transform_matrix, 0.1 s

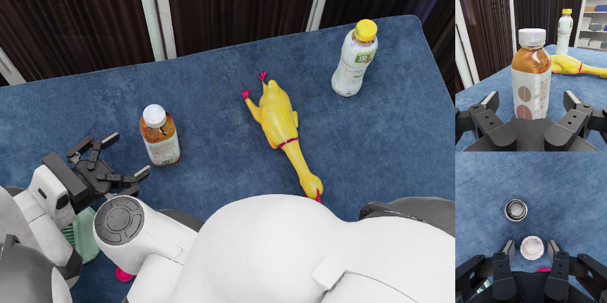R 355 115 22, -1 -1 -100, -95 31 0, 45. L 556 125 103, 55 -79 -26, -82 -57 1, 85. Camera 153 3 1038, 37 -6 -93, -15 -99 0
right matrix: -0.308 -0.951 -0.005 0.355 -0.951 0.308 -0.008 0.115 0.009 0.003 -1.000 0.022; gripper: 0.045
left matrix: 0.158 -0.818 0.553 0.556 -0.210 -0.575 -0.791 0.125 0.965 0.009 -0.262 0.103; gripper: 0.085

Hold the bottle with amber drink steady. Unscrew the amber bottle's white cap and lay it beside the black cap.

right matrix: -0.314 -0.949 0.001 0.357 -0.949 0.314 -0.005 0.115 0.005 -0.002 -1.000 0.032; gripper: 0.057
left matrix: 0.157 -0.818 0.554 0.556 -0.208 -0.575 -0.791 0.126 0.965 0.008 -0.261 0.103
